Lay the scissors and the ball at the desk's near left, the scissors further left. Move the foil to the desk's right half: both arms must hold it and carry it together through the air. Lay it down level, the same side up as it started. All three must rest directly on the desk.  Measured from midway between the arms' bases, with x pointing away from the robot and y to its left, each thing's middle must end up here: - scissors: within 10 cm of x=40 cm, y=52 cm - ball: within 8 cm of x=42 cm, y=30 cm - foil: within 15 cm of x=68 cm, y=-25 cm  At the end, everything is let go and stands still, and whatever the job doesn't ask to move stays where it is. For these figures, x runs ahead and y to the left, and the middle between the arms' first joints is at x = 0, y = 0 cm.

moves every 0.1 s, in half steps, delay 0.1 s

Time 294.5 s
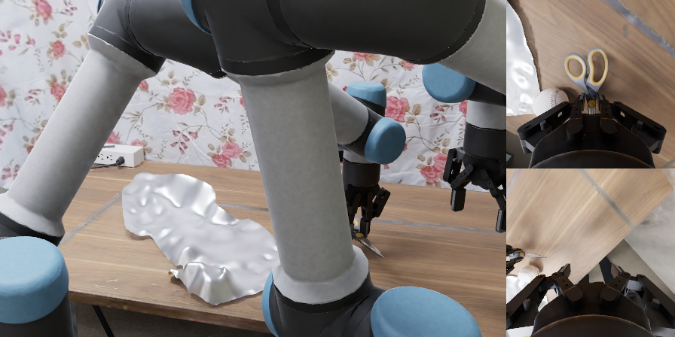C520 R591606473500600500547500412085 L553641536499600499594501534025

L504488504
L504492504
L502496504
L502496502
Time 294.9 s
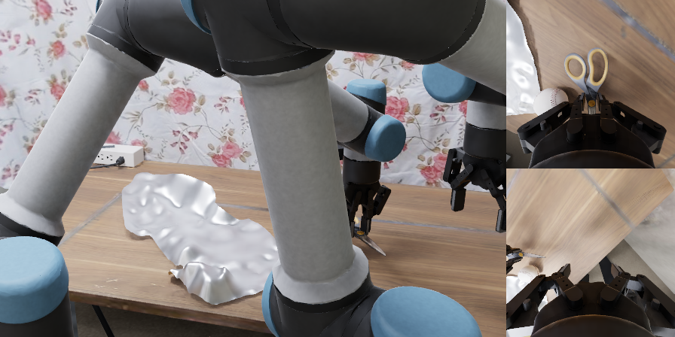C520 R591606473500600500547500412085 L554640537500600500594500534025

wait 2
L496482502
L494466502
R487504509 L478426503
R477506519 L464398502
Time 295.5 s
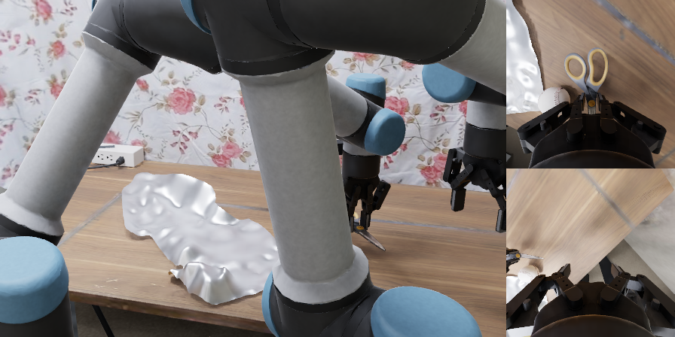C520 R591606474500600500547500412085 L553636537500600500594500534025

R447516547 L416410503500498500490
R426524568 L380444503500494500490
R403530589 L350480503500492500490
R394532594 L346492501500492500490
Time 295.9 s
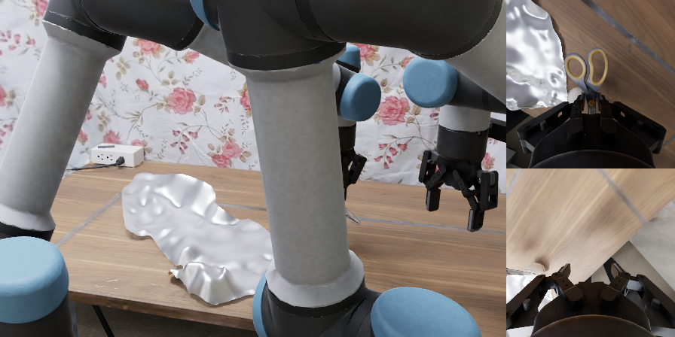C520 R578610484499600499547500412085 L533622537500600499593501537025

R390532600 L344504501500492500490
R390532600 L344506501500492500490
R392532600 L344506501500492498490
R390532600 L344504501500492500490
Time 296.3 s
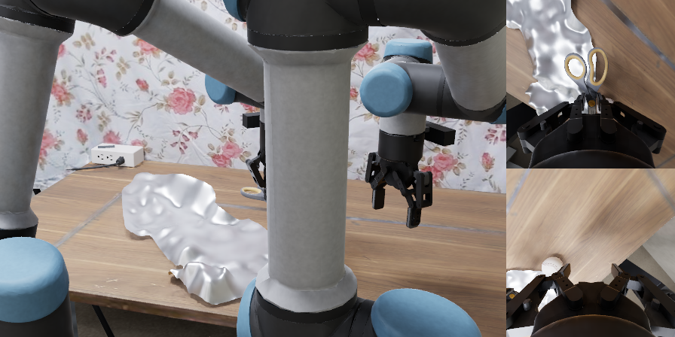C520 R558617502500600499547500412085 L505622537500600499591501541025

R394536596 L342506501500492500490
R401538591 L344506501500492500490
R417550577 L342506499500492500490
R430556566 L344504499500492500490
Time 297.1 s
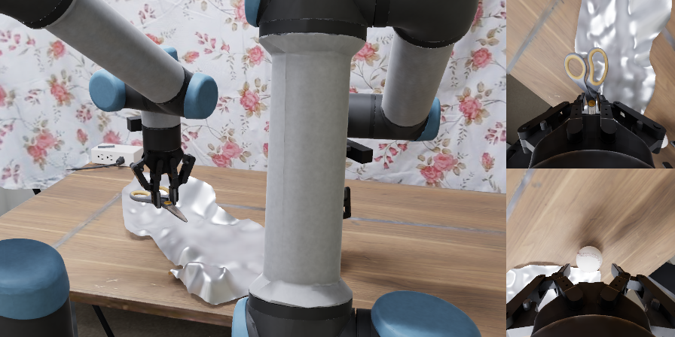C520 R534633523500600499547499412085 L452624537500600500587500549025

R498496506 L342508499500492500490
R498496506 L342506497500492500490
R498496506 L342508497500492500490
R498496504 L342506497500492500490
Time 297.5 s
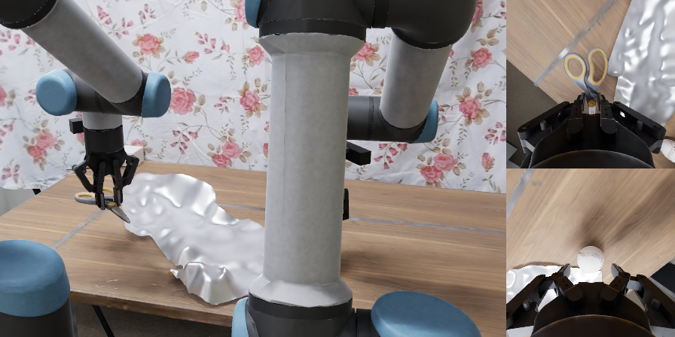C520 R534633523500600499547499412085 L423625537500600500584500554024

R498496504 L350516499500492500490
R500496504 L356524500500492500490
R500496502 L384548501
L406562501
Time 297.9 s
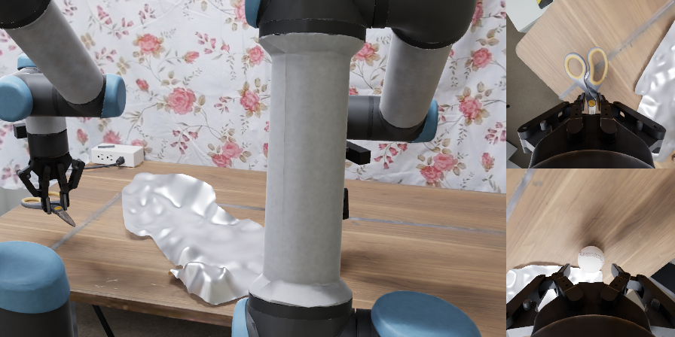C520 R534633524500600499547500412085 L396628536500600500582500558024

L444584501
L460594498
L480582497
L484562497
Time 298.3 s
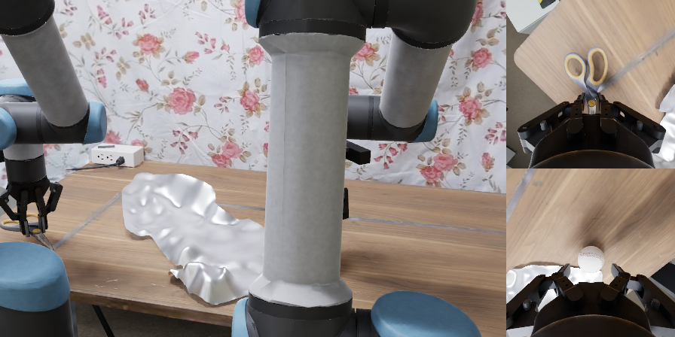C520 R534633524500600499547500412085 L386642537500600500581500558024

L492538498
L494528496
L496516496
L498514494
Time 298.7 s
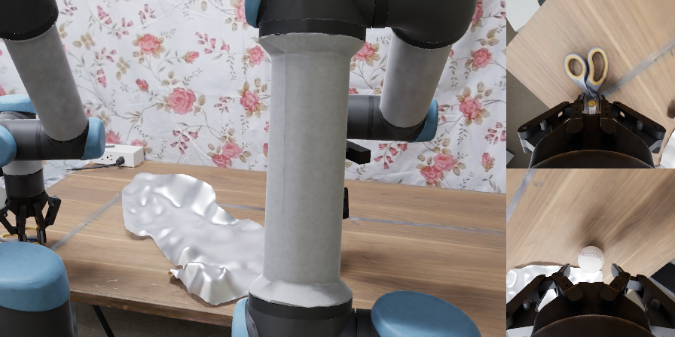C520 R534633524500600500547500412085 L384648537500600500581500558024

L498510496
L498508496
L498506496
L498506496
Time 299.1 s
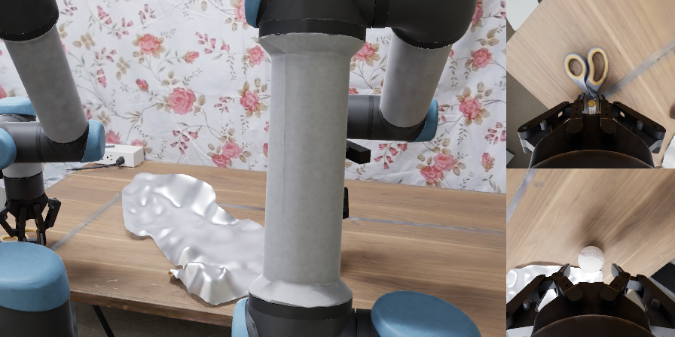C520 R534632524500600500547500412085 L384649537500600500581500558024

L498504498
L498504498
L498504498
L498504498
L498504496
L498504498
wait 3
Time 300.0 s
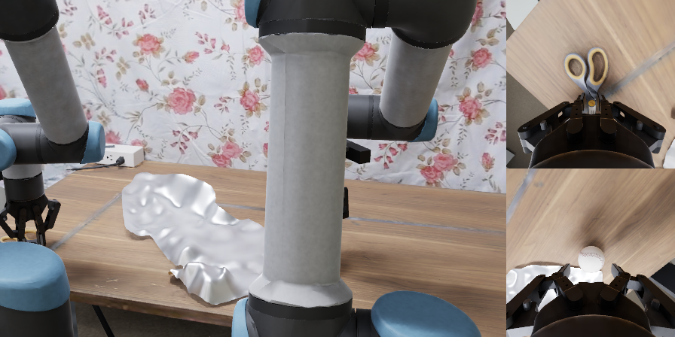C520 R534632524500600500547500412085 L384650537500600500581500558024

hold
R500514500 L500500500500500500518
R500528498 L500500500500500500518
R500554496 L500500500500500500518
R500568494 L500500500500500500511
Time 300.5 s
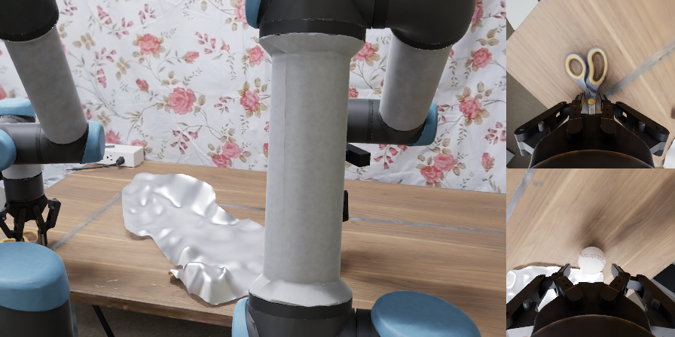C520 R534635524500600500547500412085 L384650537500600500581500558036

R500566496 L500484500
R500554496 L500468500
R500538494 L502438502
R500528492 L506420504
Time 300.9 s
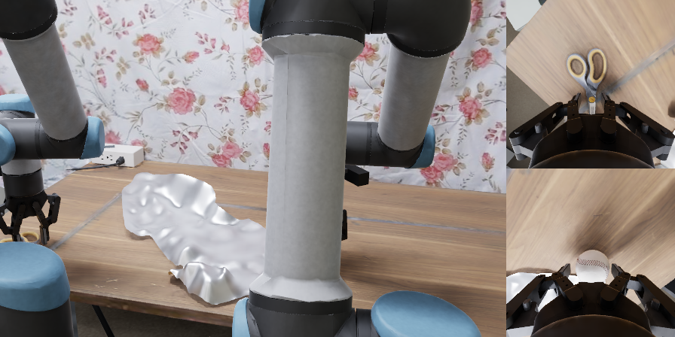C520 R534644524500600501547501412085 L384646536500600499581500558042

R500520494 L513424511511504481500
R500518494 L519442515522510463500
R500512494498502500460 L527454520531514446500
R500506494498502500460 L531452520533516444500
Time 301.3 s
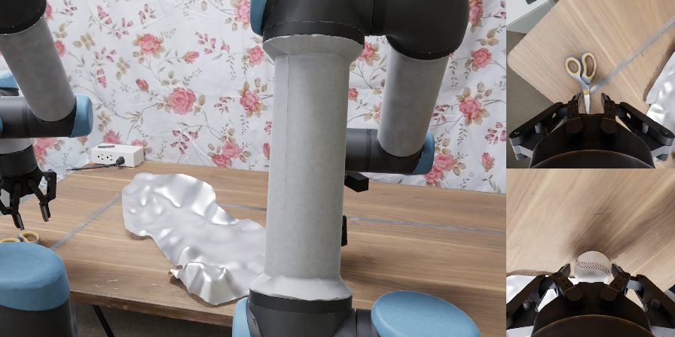C520 R534647524500600501547501412085 L387635538515599507582483554042

R500502494498502500460 L533452522533516440500
R500500494498500500460 L533452522535516440500
R500486496498500500460 L531454522531514444500
R500474496498500500460 L527458520529514450500
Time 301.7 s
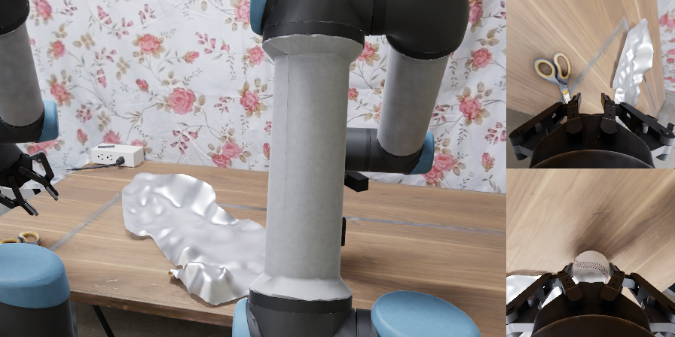C520 R534646524500600500547500412071 L393626542552582524573443538042

R500448496 L519470515520510463500
R500432496 L511480511515506475500
R500436498 L506490504507502488500
R500454500 L502494504
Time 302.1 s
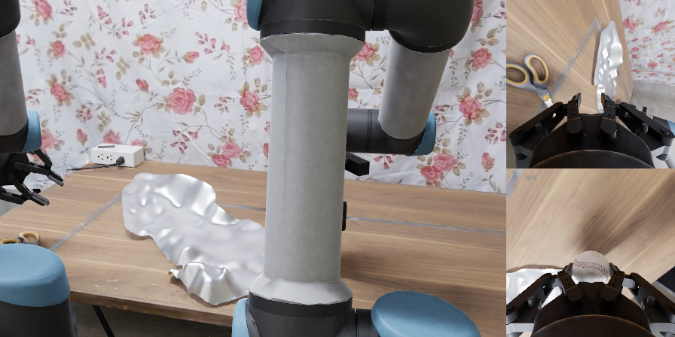C520 R533637524500600500547500412071 L396621544570565530560424526042

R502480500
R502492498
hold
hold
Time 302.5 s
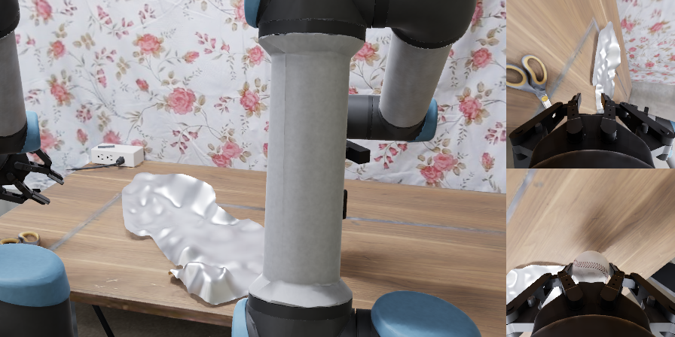C520 R533632524500600500547500412071 L396621544571564530559423526042

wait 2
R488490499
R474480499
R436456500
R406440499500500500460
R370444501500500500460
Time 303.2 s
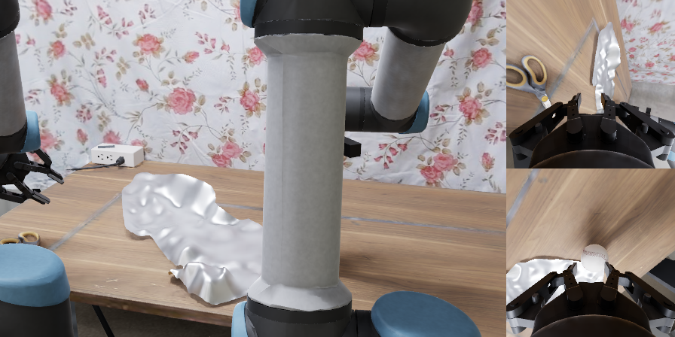C520 R526628523500600499547500412052 L396620545571564530559423526042

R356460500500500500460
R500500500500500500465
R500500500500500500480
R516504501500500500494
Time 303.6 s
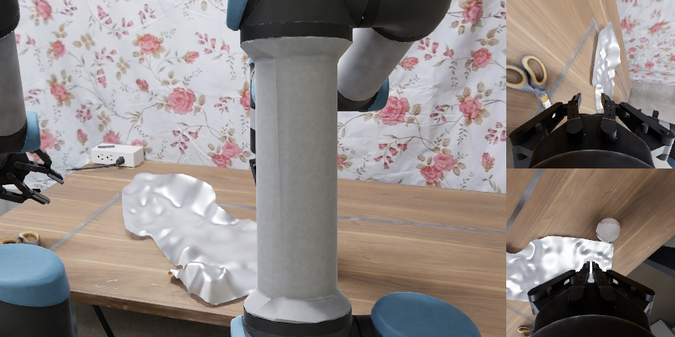C520 R513622523500600500547500411004 L396620545571564530559423526042

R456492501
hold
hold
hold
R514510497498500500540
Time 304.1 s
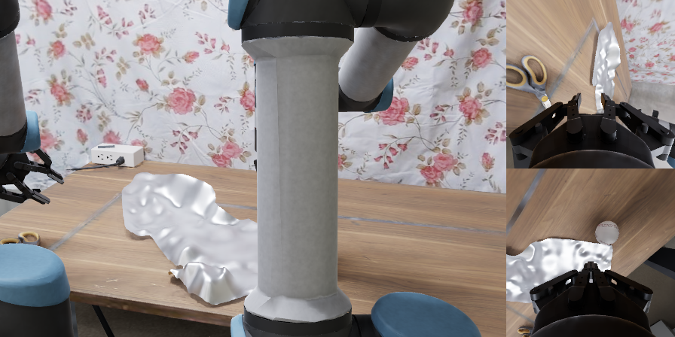C520 R511621524500600500547500412001 L396620545571564530559423526042

R530518496498500500540
R555530491500500500540
R569536490500500500540
R577540488500500500540
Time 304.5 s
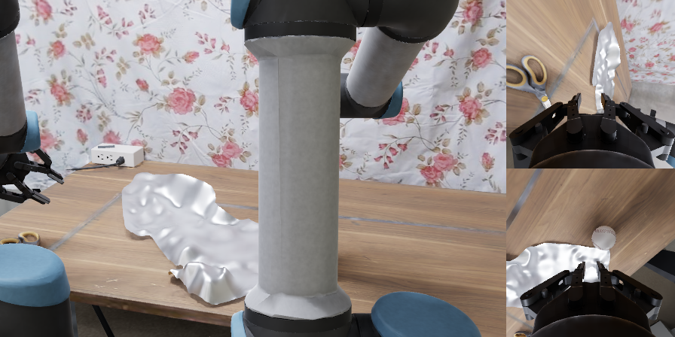C520 R517625523500600500547500412030 L396620545571564530559423526042

R577538490500500500540
R563534492500500500537
R550528493498500500526
R526516495498500500515
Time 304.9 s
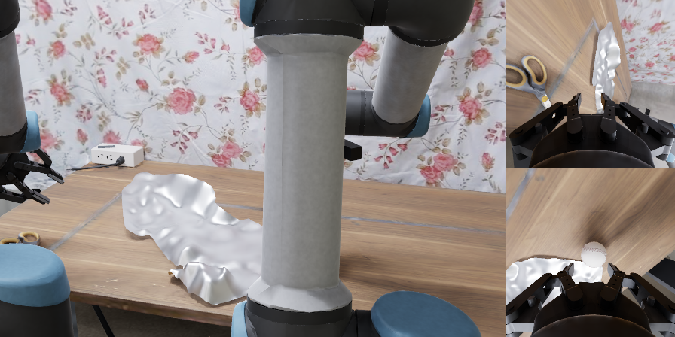C520 R530630521500600500547500412076 L396620545571564530559423526042

R512510497
R500504498
R500504498
R500504498
R500504498
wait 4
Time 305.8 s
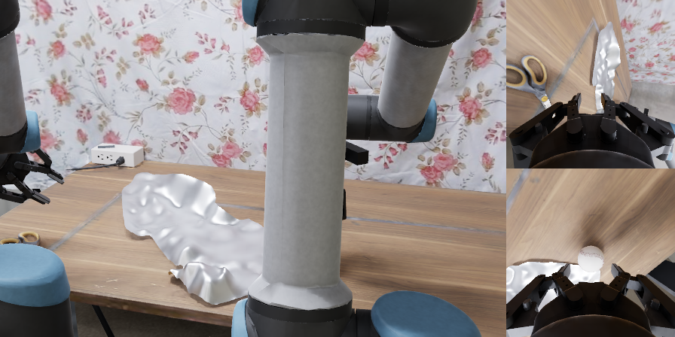C520 R532632521500600499547500412085 L396620545571564530559423526042

R500516500
R502534498
R502558498
R502572498
R500568500
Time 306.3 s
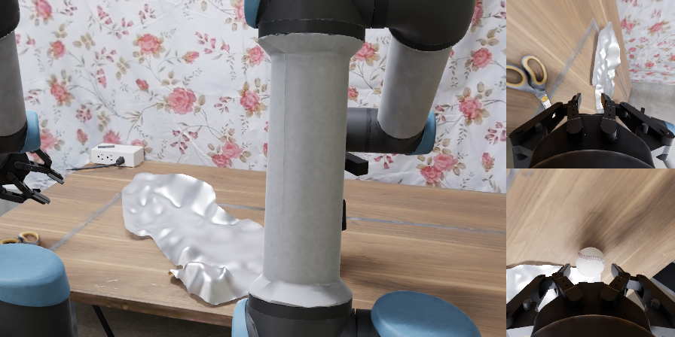C520 R532639521500600500547500412085 L396620545571564530559423526042

R500554500
R500532500
R500522500
R500512500
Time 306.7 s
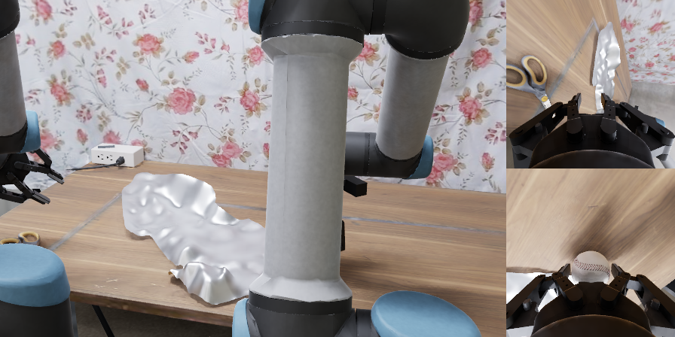C520 R532648521500600499547499412085 L396620545571564530559423526042

R500510500
R500504498500500500460
R500498500500500500460
R500494500500500500460
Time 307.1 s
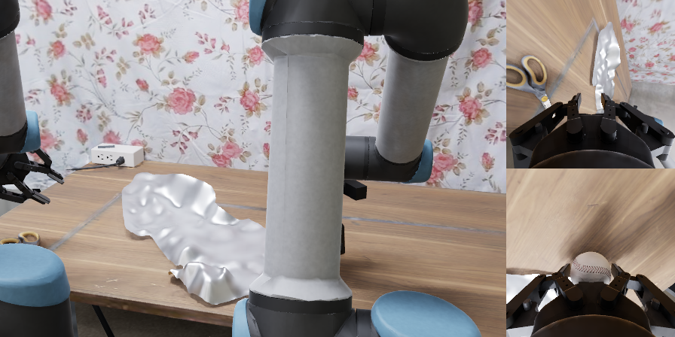C520 R532650520500600499547499412078 L396620545571564530559423526042

R500490500500500500460
R500478504502500500460
R500470504502500500460
R500448504
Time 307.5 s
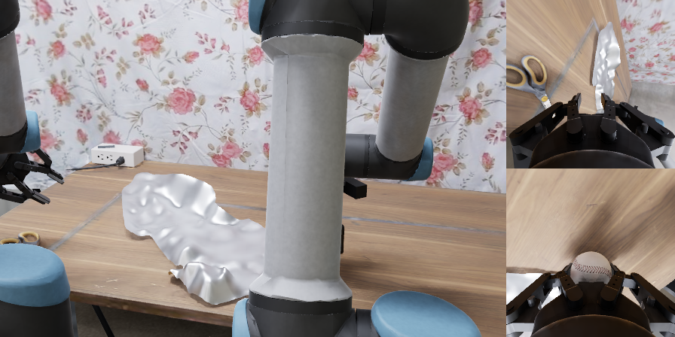C520 R532648520500600499547499412071 L396620545571564530559423526042

R500436504
R502438506
R502454506
R500476506
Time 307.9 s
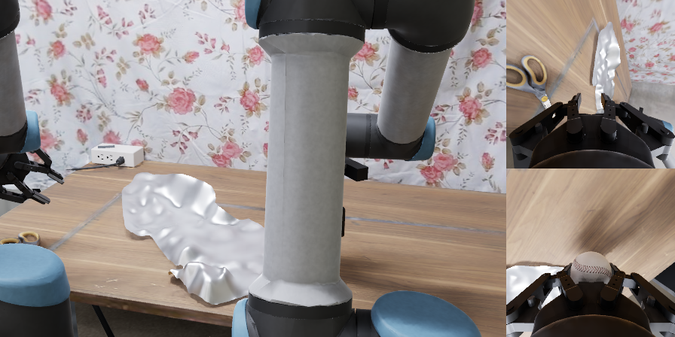C520 R532639520500600499547499412071 L396620545571564530559423526042

R500484504
R500492504
R500492504
R500494504
R500494504
R500496502
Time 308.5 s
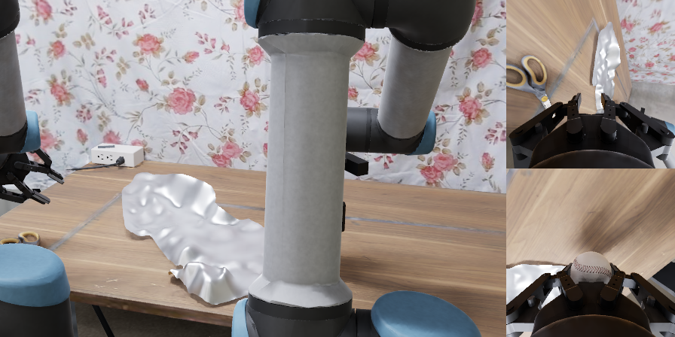C520 R532637520500600499547499412071 L396620545571564530559423526042

R500496502
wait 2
R492490502
R484484501
R462466502
R446452503
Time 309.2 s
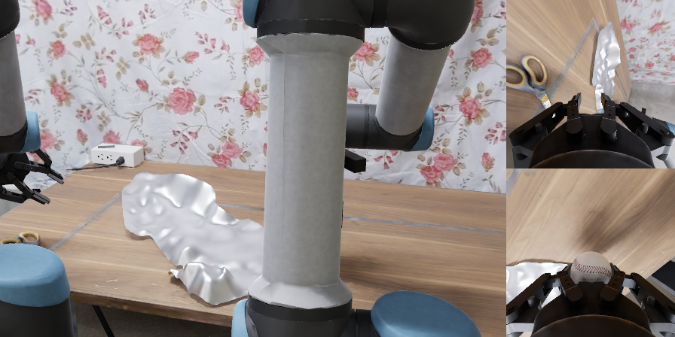C520 R530635520500600499547500412071 L396620545571564530559423526042

R416442505
R398442504
R380458503
R376474505
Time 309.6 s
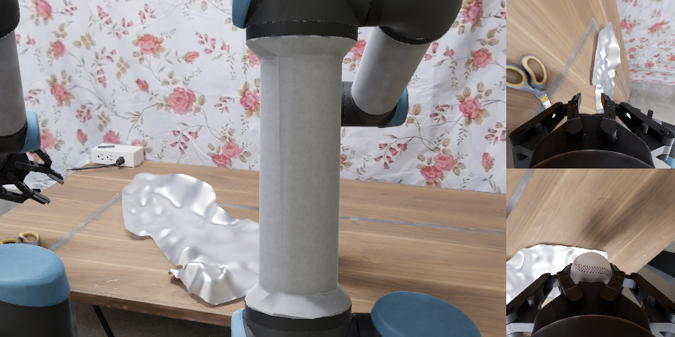C520 R515626521500600500547500412071 L396620545571564530559423526042

R372492505
R370498505
R370502503
R370502503
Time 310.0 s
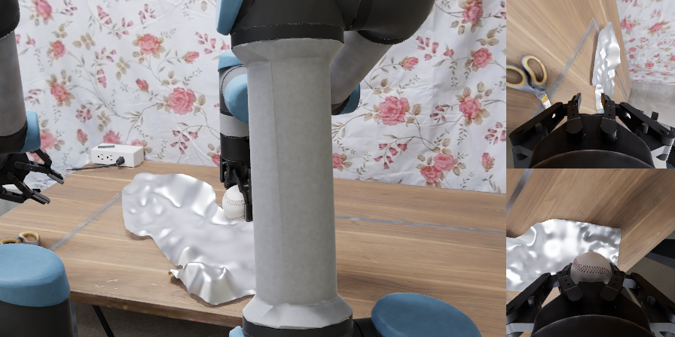C520 R492623522500600500547500412071 L396620545571564530559423526042

R372504503
R372504503
R372506503
R370506503
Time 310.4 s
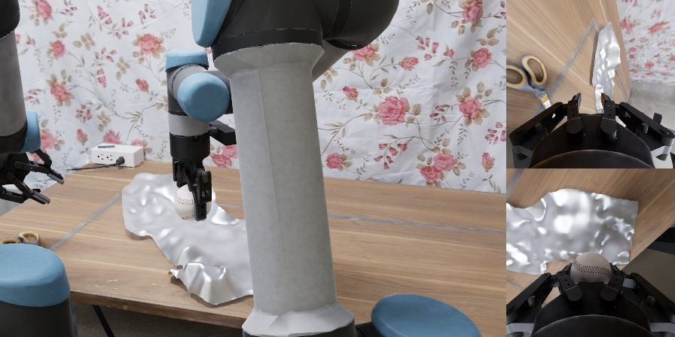C520 R468623523500600500547500412071 L396620545571564530559423526042

R380520503
R388532504
R420560501
R442578501
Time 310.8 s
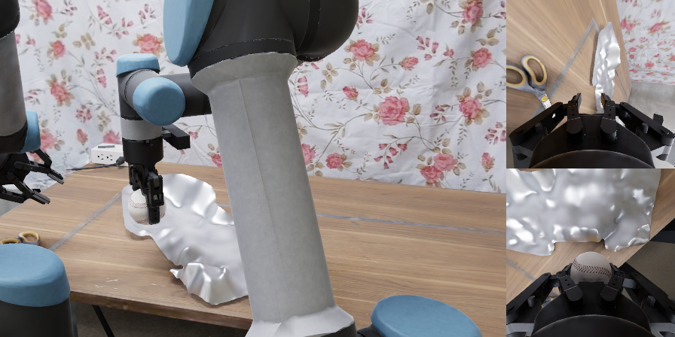C520 R445627524500600500547500412071 L396620545571564530559423526042

R470590498
R480590497
R490568497
R494550498
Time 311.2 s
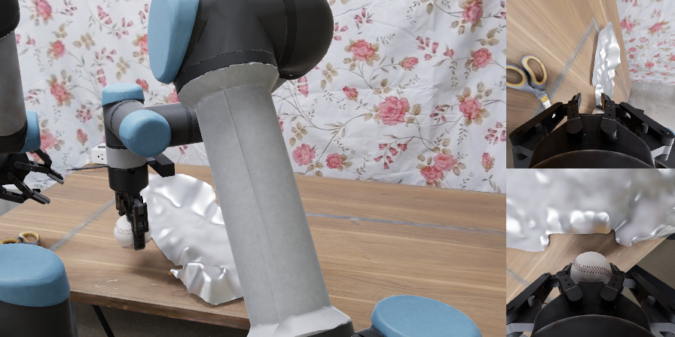C520 R441640524500600500547500412071 L396620545571564530559423526042

R496530496
R498526496
R500520496
R500518496
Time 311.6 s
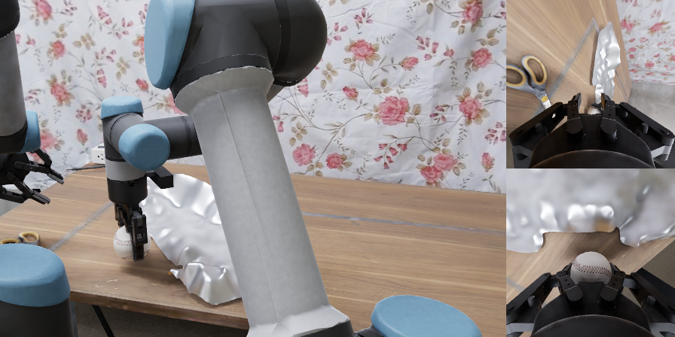C520 R440645524500600500547500412071 L396620545571564530559423526042

R500514496
R500510496
R500508496
R500508496
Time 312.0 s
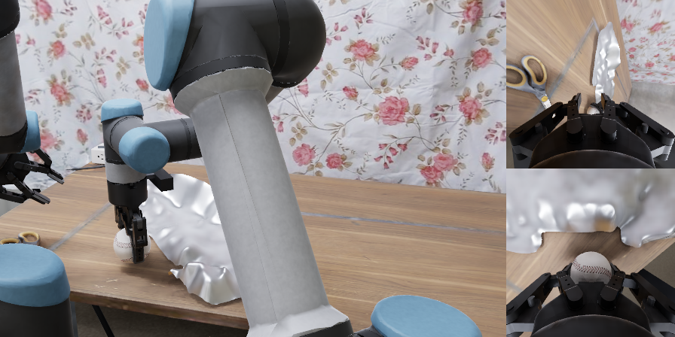C520 R440646524500600500547500412071 L396620545571564530559423526042

R500506498
R500504498
hold
hold
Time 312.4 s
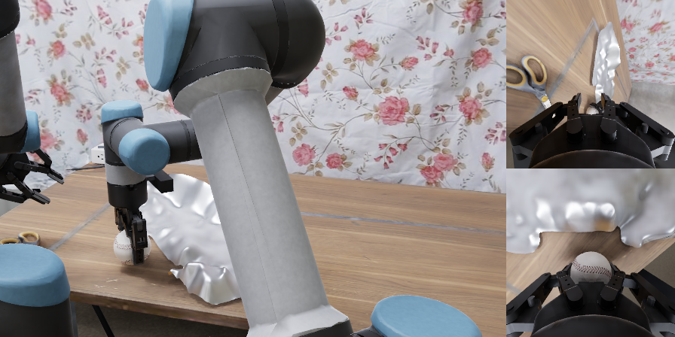C520 R440647523500600500547500412071 L396620545571564530559423526042

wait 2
R500502500500500500515
R500502500500500500515
R500502500500500500515
R500500500500500500511
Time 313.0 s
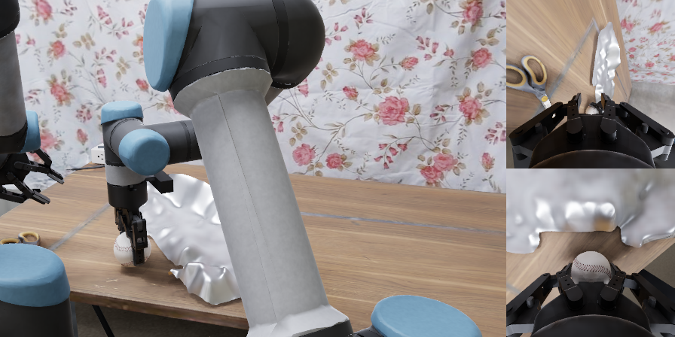C520 R440647523500600500547500412080 L396620545571564530559423526042

R500482500
R500464500
R502430502
R502408506502496502500
